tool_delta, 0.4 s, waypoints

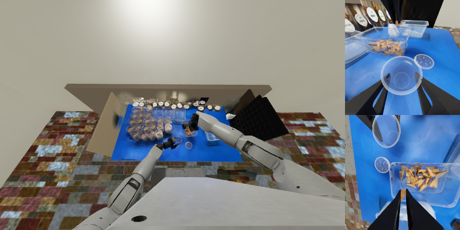R 186 880 341, -8 98 -17, -19 15 97, 12. L 62 959 261, 85 34 40, 43 0 -90, 56. Base. Camera 1001, 0 86 50, 100 0 0

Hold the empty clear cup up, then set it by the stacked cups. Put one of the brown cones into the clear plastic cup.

R582482504485537537498 L501500500500500500498 B500500500
